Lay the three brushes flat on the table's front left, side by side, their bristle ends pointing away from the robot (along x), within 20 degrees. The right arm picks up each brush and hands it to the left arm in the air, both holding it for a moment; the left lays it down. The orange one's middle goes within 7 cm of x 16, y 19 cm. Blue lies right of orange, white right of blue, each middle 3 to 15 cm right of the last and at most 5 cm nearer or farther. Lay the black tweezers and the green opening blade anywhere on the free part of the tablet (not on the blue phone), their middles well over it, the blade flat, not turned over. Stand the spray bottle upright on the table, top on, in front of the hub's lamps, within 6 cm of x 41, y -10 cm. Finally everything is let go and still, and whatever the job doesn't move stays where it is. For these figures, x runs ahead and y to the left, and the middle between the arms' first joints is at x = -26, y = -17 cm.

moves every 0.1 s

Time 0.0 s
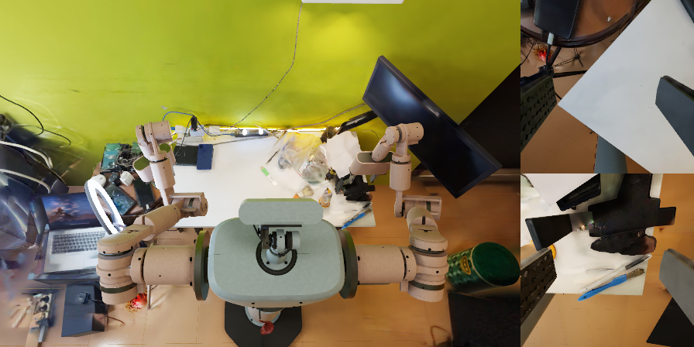C561 R613784403500600501600500504083e635749357 L405783400496600501572502569082e431750357

L505502504501504499460
R502501499 L511502509501510497460
R502501499 L521505516503517495468
L530508521504523494481
L542512524506527493491
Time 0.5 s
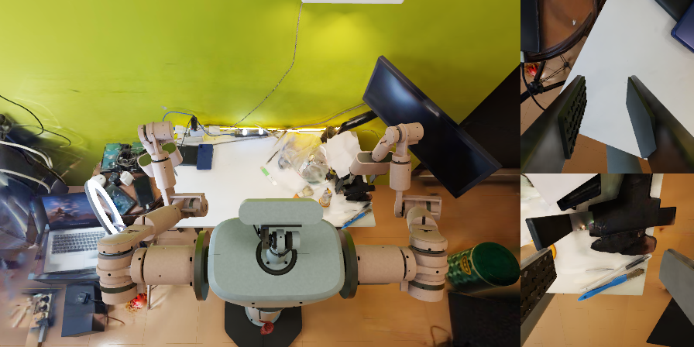C561 R613784403500600501600500504083e635749357 L412786406503600505585495552031e431750356

L550514524508530493500
L557515522510528494500e502515485
L560516520512525495500e499518482
L560517516513523496500
L561517515514520497500
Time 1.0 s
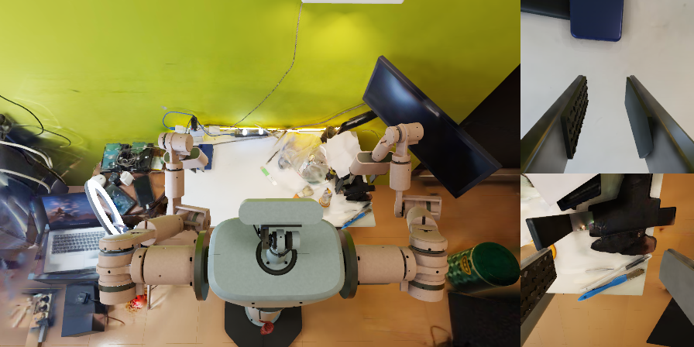C561 R613784403500600501600500504083e635749357 L442795420519596521598480501029e434758347

L565516515516517497500e501521473
L566515514517515497500e494522472
L564516513517514497500
L563515514518512497500
L564514515519511498500e495515476
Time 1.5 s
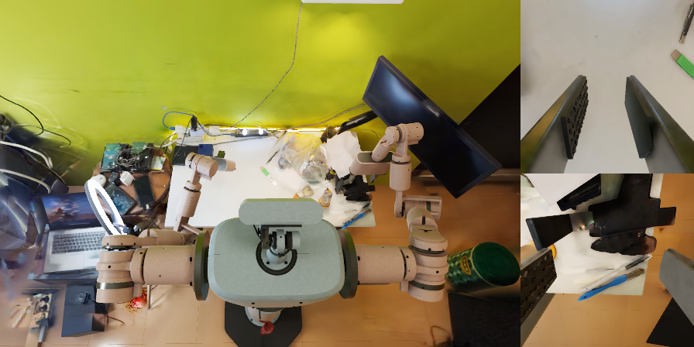C561 R613784403500600501600500504083e635749357 L475801430532583545594479472029e435768334

L565514516519510498500e489513482
L561513519520510499500
L561513521520510498500
L561512524519510498500e499500502
L561511526519509498500e500495512
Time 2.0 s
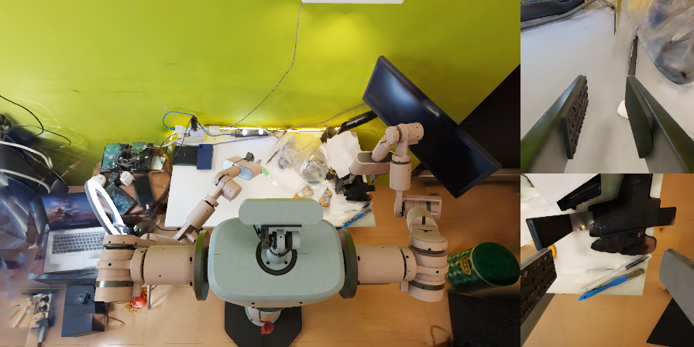C561 R613784403500600501600500504083e635749357 L506808442544562565587488452029e434771329

L551509526518509500500
L544510523515509501500
L532508517510506500500
L520507511506504500500e506491515
L511502505503502500500e499494512
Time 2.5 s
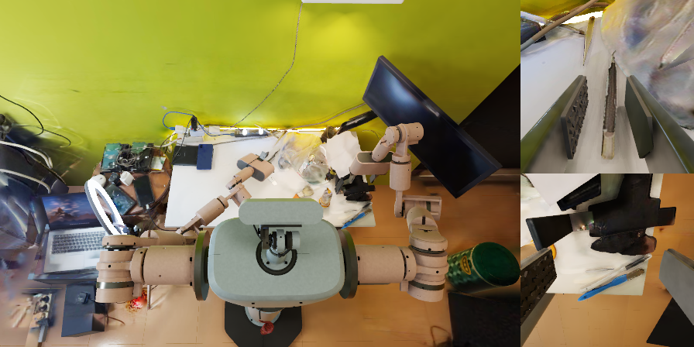C561 R613784403500600501600500504083e635749357 L521814452551549571582498443029e438767334

L507497502502502502500
L503497500
L504497500
L504498499
L504497499
L502498500
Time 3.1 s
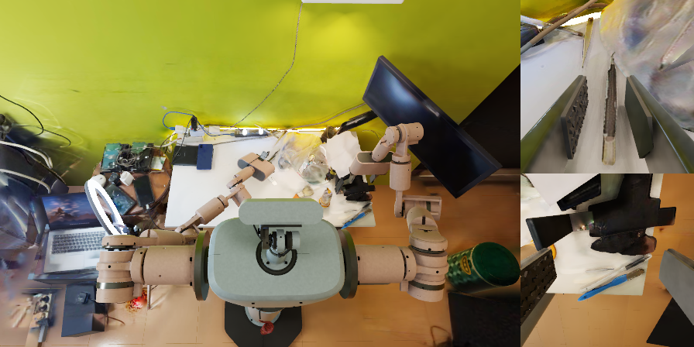C561 R613784403500600501600500504083e635749357 L521814452551549571582499442029e438766336

hold
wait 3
L501503499
L503506499
L502506499
L502505499e494499505
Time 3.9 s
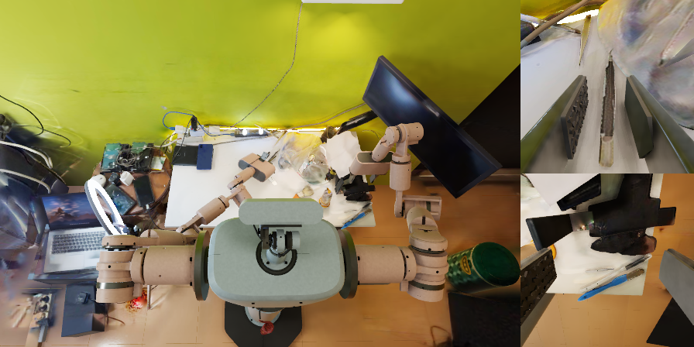C561 R613784403500600501600500504083e635749357 L523816452551549571582499442029e439766336

L501505499e492499507
L500503500
L499502501
hold
hold
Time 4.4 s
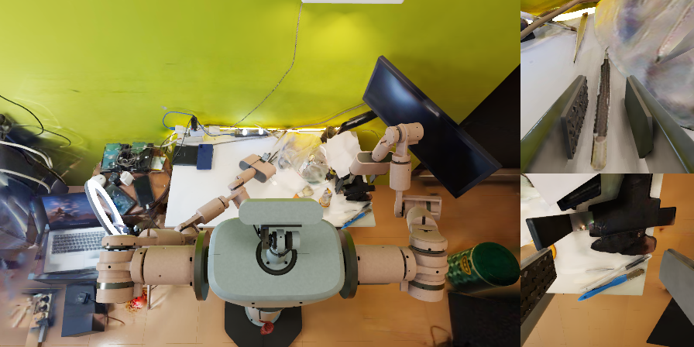C561 R613784403500600501600500504083e635749357 L523816452551549571581500442029e437766337

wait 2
L499501500
L499502500
hold
Le496499504
Le495499504
hold
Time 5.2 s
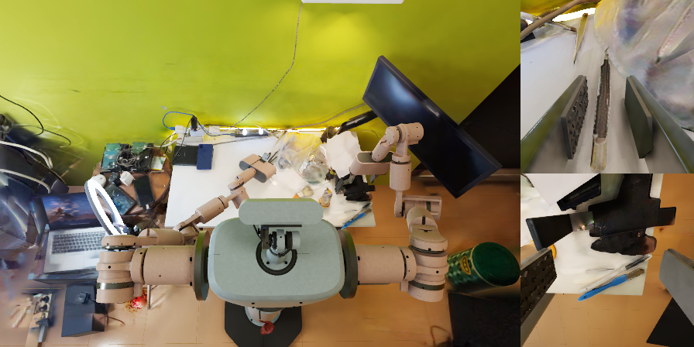C561 R613784403500600501600500504083e635749357 L523816452551549571581500442029e437765338

hold
hold
L500502500
L500503500
L500502500
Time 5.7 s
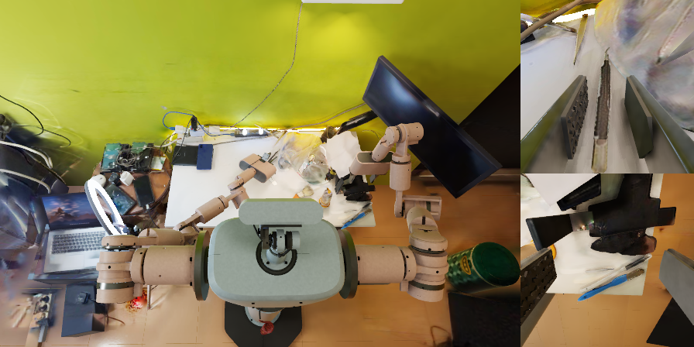C561 R613784403500600501600500504083e635749357 L523816452551548571581500441029e437765338

Le495499504
Le495499504
hold
hold
L500501500500501500471
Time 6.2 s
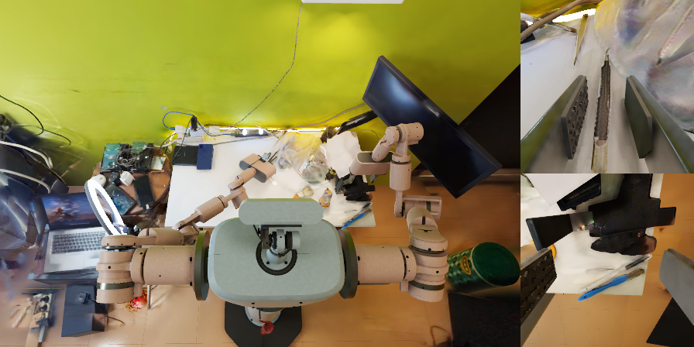C561 R613784403500600501600500504083e635749357 L523816452551548571581500441019e436765339

L500501500500501500471
L500502499499500499492
L500501499500500500493
L500500500500500500493
L500500500
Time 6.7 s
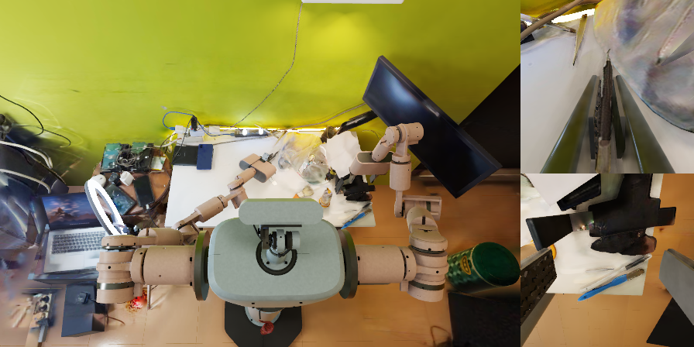C561 R613784403500600501600500504083e635749357 L523816452552548571581500441008e435765340

hold
hold
hold
R492498504500499500460 L499495500
R484495507500497500460 L498489499500499500493
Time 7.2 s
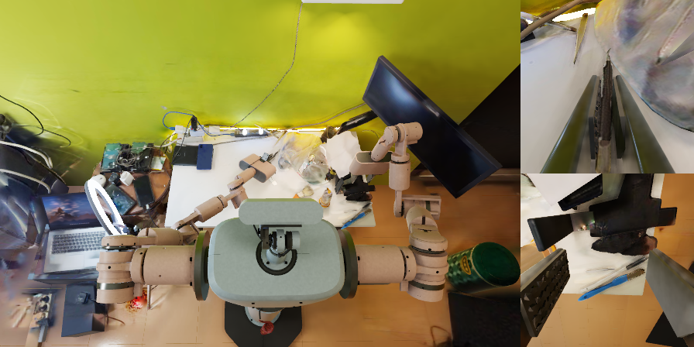C561 R612783403500600501600500505054e633749358 L523816452551549571581499442008e435766338

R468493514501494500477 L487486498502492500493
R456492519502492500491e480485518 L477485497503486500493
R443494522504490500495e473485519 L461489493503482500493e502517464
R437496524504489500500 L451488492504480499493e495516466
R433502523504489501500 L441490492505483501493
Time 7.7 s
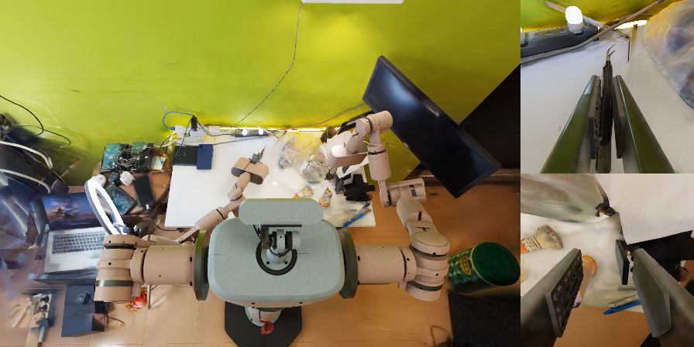C561 R586782413499600506598500519039e619743365 L504809449529545585594501467008e435772325

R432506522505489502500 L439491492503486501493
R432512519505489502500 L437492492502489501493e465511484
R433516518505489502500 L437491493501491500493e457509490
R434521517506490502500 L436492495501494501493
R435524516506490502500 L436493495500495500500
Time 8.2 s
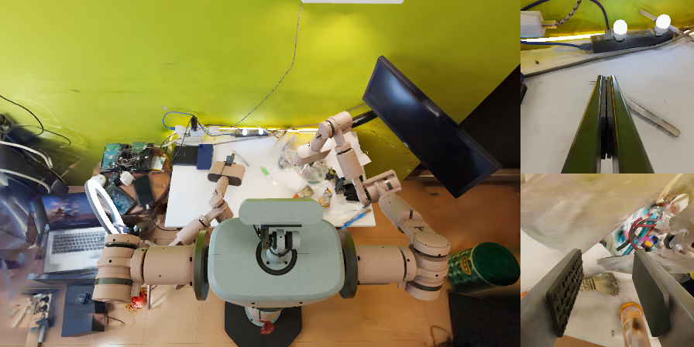C561 R556788422495599514594500535038e601742366 L475805446514543589599503484000e421777316

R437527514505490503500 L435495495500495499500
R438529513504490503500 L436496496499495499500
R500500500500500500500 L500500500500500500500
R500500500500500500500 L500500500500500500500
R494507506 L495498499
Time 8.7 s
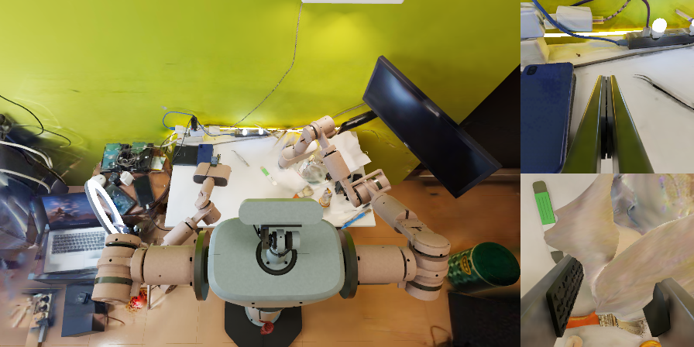C561 R539796427491598519589500545038e592741365 L456804444508543590599501490000e411777312

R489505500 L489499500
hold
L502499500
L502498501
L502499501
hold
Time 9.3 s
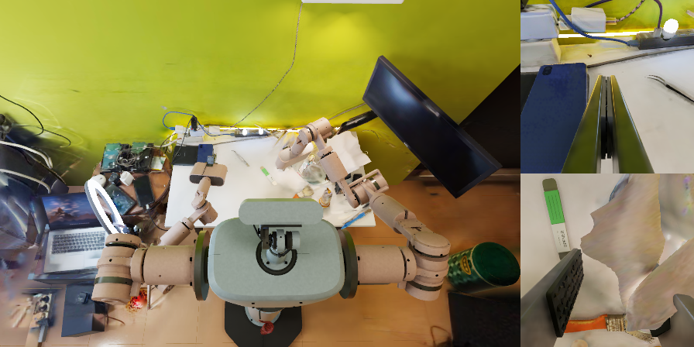C561 R537797426490598518589500546038e590742364 L454804444508543590600502490000e408777311

hold
hold
R492502504503499501490
R484504507506499503490
R468508512512496506495
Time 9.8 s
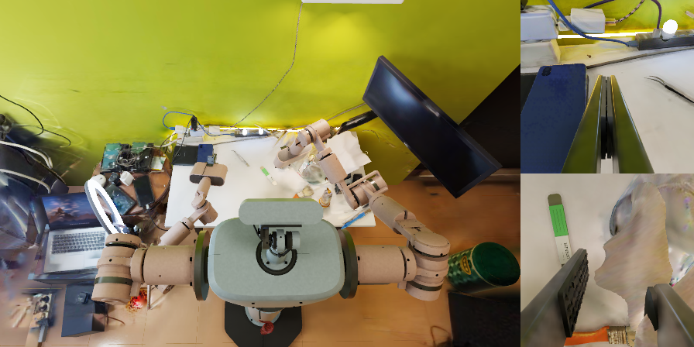C561 R532798429487596525588500547030e590743363 L454804444508543590600502490000e408777311

R455511516516494509500
R444514518518492511500
R439516521519491512500
R436517522517490512500e492511486
R436518522515491512500e487502493
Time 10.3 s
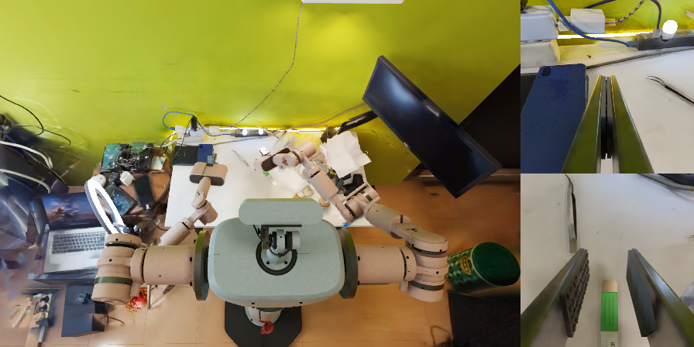C561 R503805441463578550580501559029e586751354 L454804444508543590600502490000e408777311

R444518520512492510500
R451518517508494507500
R467517512504497505500
R478513507502498503500
R490507503
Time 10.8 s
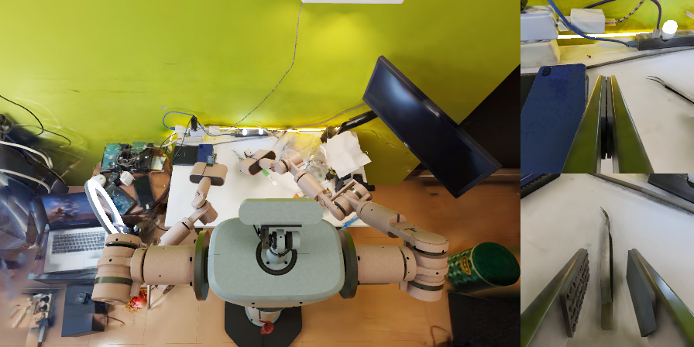C561 R485814447451568554575501566029e576746354 L454804444508543590600502490000e408777311

R498502500
hold
hold
hold
hold
R500504500
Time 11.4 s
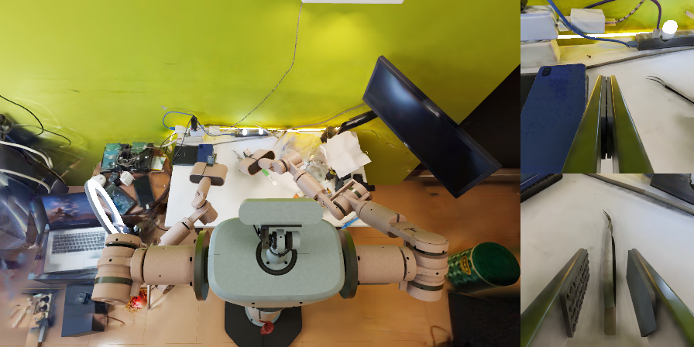C561 R484813447451568555575501566029e576745354 L454804444508543590600502490000e408777311

R500506500500501500500
R500506500
R499505501
R500504500
R500503500
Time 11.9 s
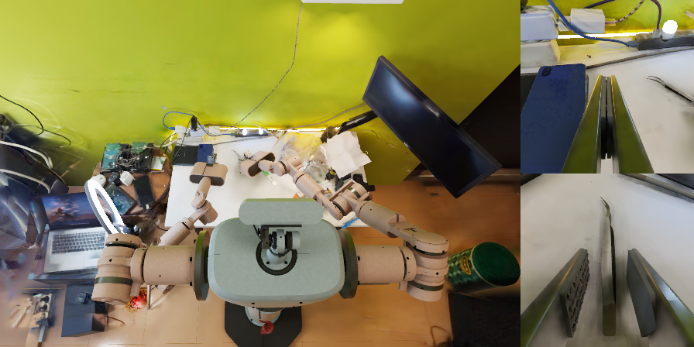C561 R484817447452568555576501565029e575745354 L454804444508543590600502490000e408777311

hold
hold
hold
hold
R500501500
R500502500
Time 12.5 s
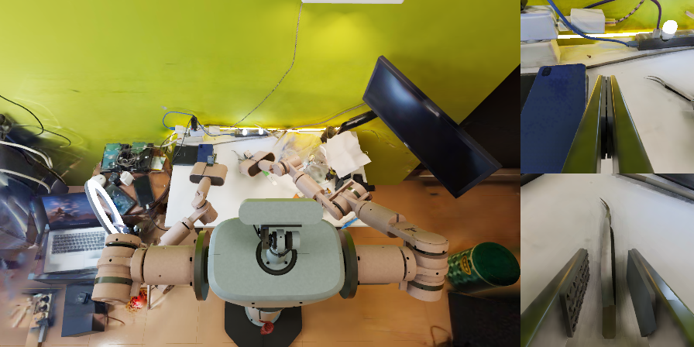C561 R484817448452568555576501565029e575745354 L454804444508543590600502490000e408777311

hold
hold
hold
hold
R500500500500500500471
R500500500500500500471
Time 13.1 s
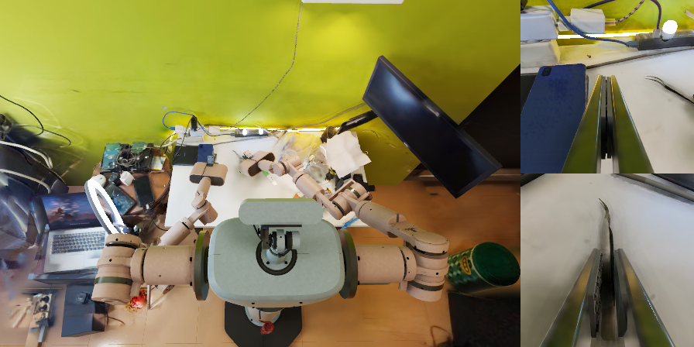C561 R484817448452568555576501566008e575745354 L454804444508543590600502490000e408777311

R500500500500500500492
R500500500500500500492
R500500500500500500492
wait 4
R500494499 L505499497501501500534
R501488499 L510499494502503500534
R508481495500490498492 L519498488503505501517
R516479489499482496492 L526497484504506501500
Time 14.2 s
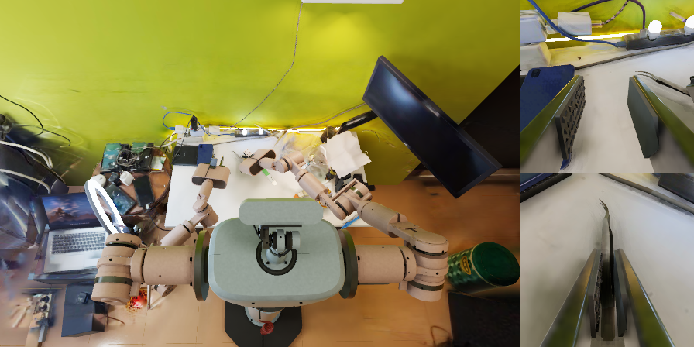C561 R485811445448569549569500573008e579746356 L459803441512540591599503485034e409778308

R526479484497475495492 L534493478505507501500
R531479479497469493492 L540489474506509501500
R535481478498468493492 L543487471506509501500
R535482478499467492492 L542486470505509501500
R534483477500467491492 L543485468504510501500
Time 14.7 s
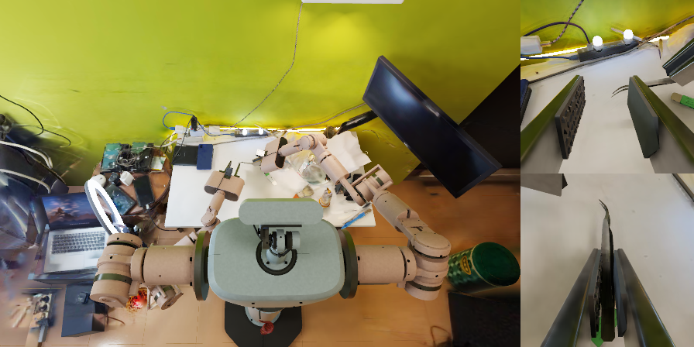C561 R500802432439578513515495599008e595739367 L480797428526532591595508470034e412779300

R532483477501467491492 L542485467504511500500
R531485477503466492492 L541488466503513500500
R530485477504465493492 L539491464502515501500
R527486478504467494492 L536497464501518501500
R523487480504469494492 L534502465500520502500
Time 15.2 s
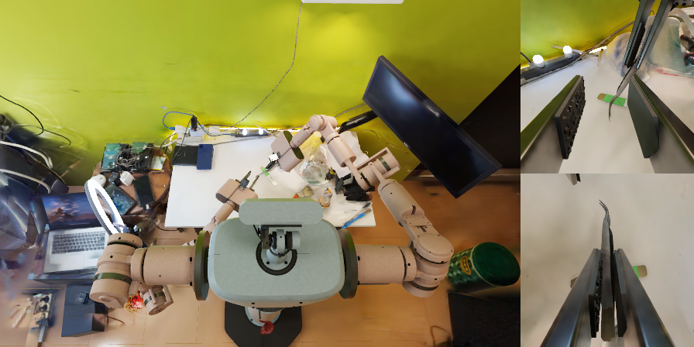C561 R516796420451586484452489587008e596725375 L502792411550529582584510446034e407779299

R516491483503475496492 L526509474500518502500
R510493486502480497492 L520512482499516502500e480495516
R504496488501487498492 L513512492499511502500e491497511
R498497491501493499492 L510509499499506500500
R498500495501497500492 L505504502
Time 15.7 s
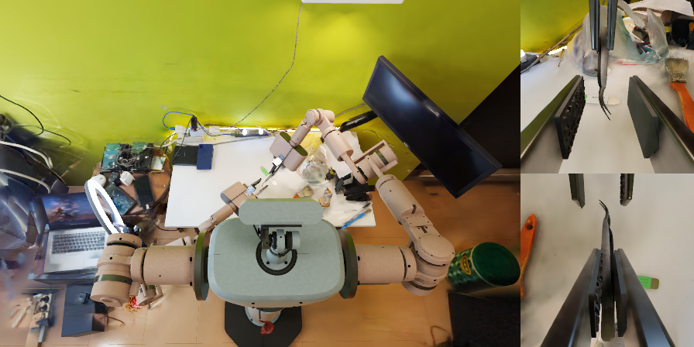C561 R520793414460588475431489571008e592718377 L511796404565530570570511430034e399777305

L501501501
hold
hold
hold
L505502506
L509504512
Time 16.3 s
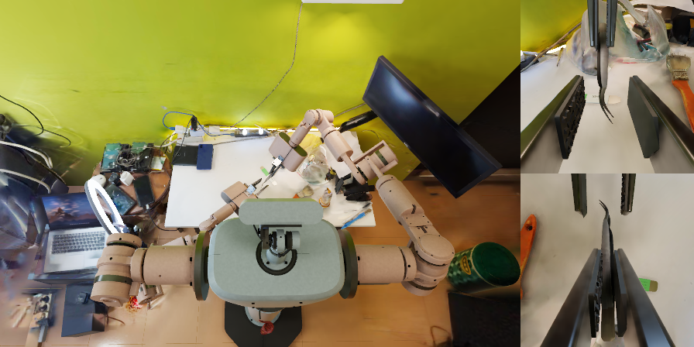C561 R519793414460588475430488570008e592719377 L512797406565531569570512429034e400777307

L511504514
L511503513
L508502509e514502500
L505501506e512502496
L503500503499500499466
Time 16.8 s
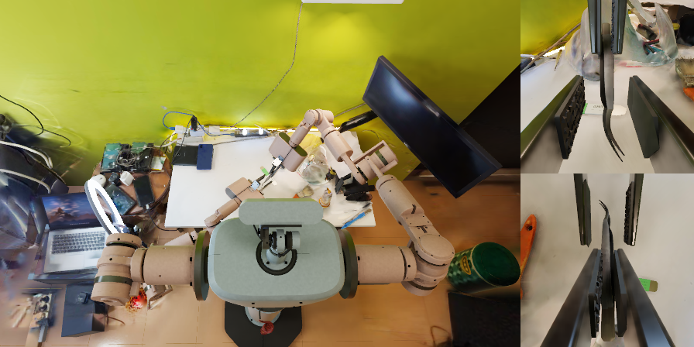C561 R519793414460588475430488570008e592719377 L516799411565531569570512429022e406778309

L501500501500500499466
L500500500500500500489
L500500500500500500492
L500501499500500500493
L500501500500500500492
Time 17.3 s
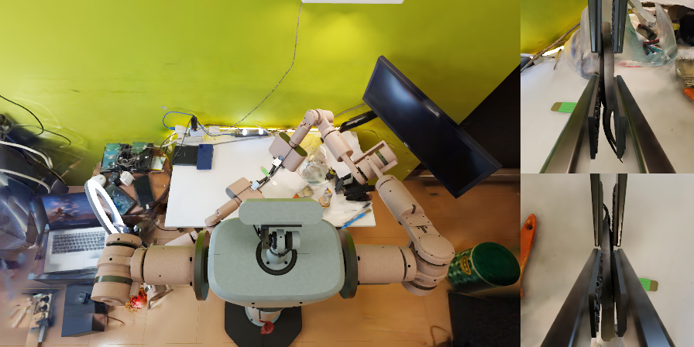C561 R519793414460588475430488570008e592719377 L516799411565530569570511429008e406778309

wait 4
R500500501500500500519
R500499501500500500519
R503493502500500500510 L495502497
R506486504 L491504494
R507486505500504500500 L479507501499494501493e502503478
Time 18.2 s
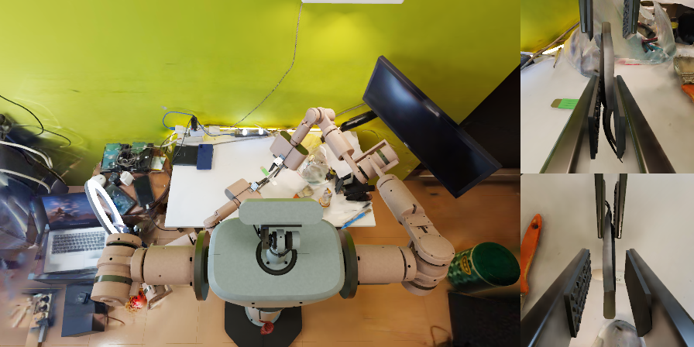C561 R521790414460588475430489571026e594719377 L513800410564531570571512430008e406778306

R506489505499509500500 L470509509499490501493e509504472
R504498506498517501512 L458509520497484500493
R502505506497525502512 L449508529497480501493
R501514505497532503500 L444505533496479501493
R500519505497536504500 L442503534496479500493
